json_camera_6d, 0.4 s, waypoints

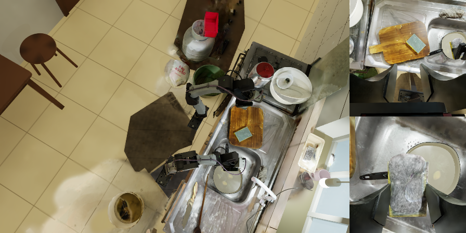R 388 325 1528, 69 30 66, -11 94 -32, 64. L 425 -70 1317, 71 45 54, -34 89 -30, 44. Camera 1638, 0 -32 -95
{"right": {"position": [0.388, 0.325, 1.528], "rotation": [0.719, -0.148, -0.679, -0.109, 0.941, -0.320], "gripper": 0.064}, "left": {"position": [0.425, -0.070, 1.317], "rotation": [0.612, -0.030, -0.791, -0.340, 0.892, -0.297], "gripper": 0.044}}

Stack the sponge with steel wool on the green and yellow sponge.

{"right": {"position": [0.473, 0.172, 1.559], "rotation": [0.705, -0.406, -0.582, 0.286, 0.913, -0.292], "gripper": 0.023}, "left": {"position": [0.425, -0.070, 1.317], "rotation": [0.611, -0.030, -0.791, -0.341, 0.892, -0.297], "gripper": 0.043}}
